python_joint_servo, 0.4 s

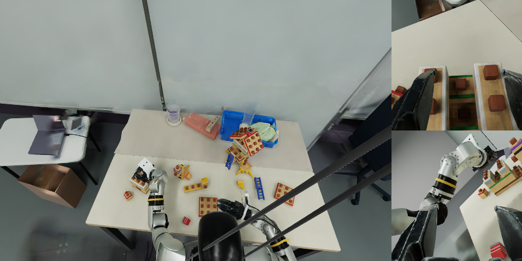R joints 4 -47 1 -29 90 36 35, 214 -44 184, 32 94 12, 69 -15 -71, 49. L joints -46 28 7 22 -52 38 69, 393 345 116, 44 76 -49, 85 -52 -4, 55. Camera -103 78 1016, 66 -1 -75, 2 -100 3
right.servo_j([0.062, -0.818, 0.022, -0.509, 1.566, 0.629, 0.606])
right.gripper.move(0.049)
left.servo_j([-0.797, 0.485, 0.115, 0.383, -0.911, 0.664, 1.209])
left.gripper.move(0.055)

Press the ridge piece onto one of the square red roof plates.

right.gripper.move(0.050)
left.servo_j([-0.487, 0.667, 0.403, -0.124, -1.281, 1.041, 1.260])
left.gripper.move(0.056)
